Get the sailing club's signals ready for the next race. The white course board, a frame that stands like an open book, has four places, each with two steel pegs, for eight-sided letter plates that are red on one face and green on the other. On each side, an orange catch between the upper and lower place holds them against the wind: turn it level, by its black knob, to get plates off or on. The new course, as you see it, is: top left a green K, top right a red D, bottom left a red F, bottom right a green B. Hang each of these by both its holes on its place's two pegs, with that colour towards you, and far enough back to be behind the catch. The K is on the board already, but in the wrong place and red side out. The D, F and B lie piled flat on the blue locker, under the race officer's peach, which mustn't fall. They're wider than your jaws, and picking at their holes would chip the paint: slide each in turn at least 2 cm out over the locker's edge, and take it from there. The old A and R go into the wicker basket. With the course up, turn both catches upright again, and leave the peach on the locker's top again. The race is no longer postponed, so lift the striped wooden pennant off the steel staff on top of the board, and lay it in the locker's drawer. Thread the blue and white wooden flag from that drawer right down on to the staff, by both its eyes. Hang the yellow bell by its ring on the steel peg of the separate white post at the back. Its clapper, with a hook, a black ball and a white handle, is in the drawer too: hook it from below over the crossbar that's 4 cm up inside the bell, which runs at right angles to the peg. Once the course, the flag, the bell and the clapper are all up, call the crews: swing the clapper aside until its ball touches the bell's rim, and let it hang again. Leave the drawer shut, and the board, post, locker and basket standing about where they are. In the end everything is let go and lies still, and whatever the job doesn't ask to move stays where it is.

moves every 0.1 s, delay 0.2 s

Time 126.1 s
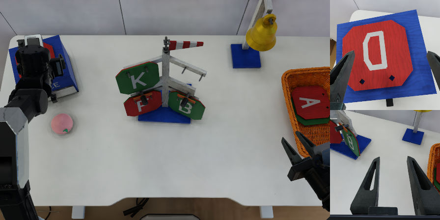C569 R580695308463526589592500538036 L416720378474558578597515521095

L493511505
L491511500
L493507499
L497504499
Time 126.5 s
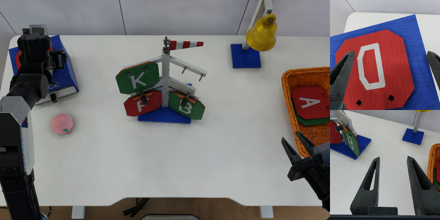C569 R580695308463526589592500538036 L415723384475561575597519516095

hold
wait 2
L496501498
L493501497
L490503496
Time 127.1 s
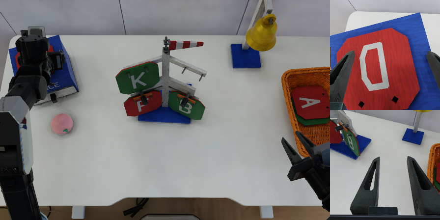C569 R580695308463526589592500538036 L413725384475561575597519516095

L490503497
L489502496
L487502496
L482500494
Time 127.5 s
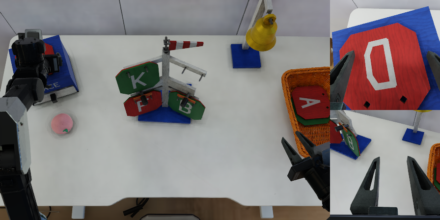C569 R580695308463526589592500538036 L411727383475562575597519516095

L479500493
L477500492
L477500492
L479500493
